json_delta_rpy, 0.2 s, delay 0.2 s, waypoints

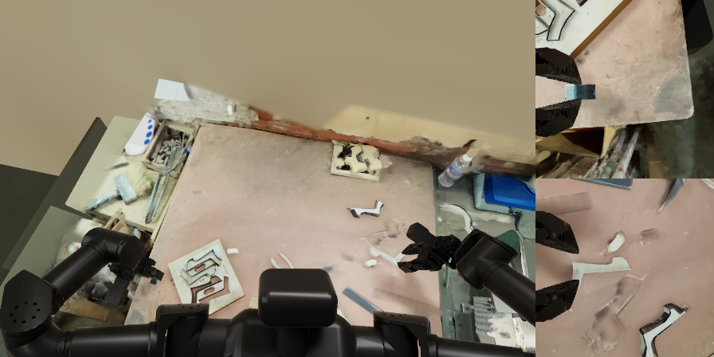R 301 -404 73, 17 29 -94, 86 -52 -1, 39. L 214 466 35, -1 -1 -100, 24 97 -1, 22. Camera -22 36 1176, 49 3 -87, 4 -100 -1

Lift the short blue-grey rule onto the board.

{"right": {"position": {"x": 0.3, "y": -0.3, "z": 0.1}, "rotation": {"roll": 0.4, "pitch": -0.3, "yaw": 0.5}}, "left": {"position": {"x": 2.6, "y": 1.2, "z": 36.5}, "rotation": {"roll": 0.3, "pitch": -0.6, "yaw": -0.5}, "grip": 0.00}}
